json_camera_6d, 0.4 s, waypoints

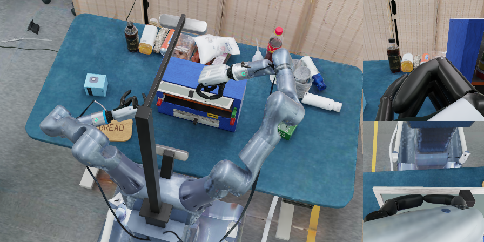R 96 -76 1674, -15 83 54, -96 -26 14, 0, tips 1 97 105, -13 105 139, -20 78 90, -37 80 83, -54 81 72. L -182 -112 1908, 29 -79 54, 96 26 -14, 48, tips 1 90 129, 19 129 152, 19 79 82, 36 83 73, 54 83 67. Camera 1787, 0 -49 -87
{"right": {"position": [0.096, -0.076, 1.674], "rotation": [-0.251, 0.493, -0.833, -0.957, -0.255, 0.137], "gripper": 0.000, "thumb": [0.001, 0.097, 0.105], "index": [-0.013, 0.105, 0.139], "middle": [-0.020, 0.078, 0.090], "ring": [-0.037, 0.080, 0.083], "little": [-0.054, 0.081, 0.072]}, "left": {"position": [-0.182, -0.112, 1.908], "rotation": [0.027, -0.562, -0.827, 0.955, 0.257, -0.144], "gripper": 0.048, "thumb": [0.001, 0.090, 0.129], "index": [0.019, 0.129, 0.152], "middle": [0.019, 0.079, 0.082], "ring": [0.036, 0.083, 0.073], "little": [0.054, 0.083, 0.067]}}

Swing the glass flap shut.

{"right": {"position": [0.095, -0.073, 1.675], "rotation": [-0.252, 0.492, -0.833, -0.956, -0.257, 0.138], "gripper": 0.000, "thumb": [0.001, 0.097, 0.105], "index": [-0.013, 0.105, 0.139], "middle": [-0.020, 0.078, 0.090], "ring": [-0.037, 0.080, 0.083], "little": [-0.054, 0.081, 0.072]}, "left": {"position": [-0.183, -0.112, 1.908], "rotation": [0.026, -0.563, -0.826, 0.955, 0.257, -0.145], "gripper": 0.055, "thumb": [0.001, 0.091, 0.128], "index": [0.019, 0.129, 0.152], "middle": [0.019, 0.079, 0.082], "ring": [0.036, 0.083, 0.073], "little": [0.054, 0.083, 0.067]}}
